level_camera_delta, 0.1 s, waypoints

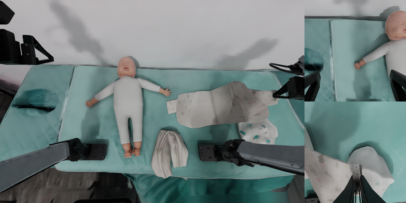R 509 370 173, 0 99 15, 99 2 -13, 9. L -351 247 230, 0 88 47, 100 0 1, 98. Camera 569, 2 93 36, 100 -2 0

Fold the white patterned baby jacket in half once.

R500487506504497499491 L500500500
